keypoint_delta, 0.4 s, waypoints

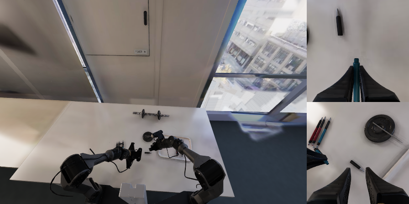R 11 837 385, -52 81 26, 77 32 56, 26. L -129 902 336, 24 93 26, -12 30 -95, 9. Camera 952, 1 71 71, 100 -1 0

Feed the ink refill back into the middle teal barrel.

R500502569521521457509510485 L480507487526473561528468538
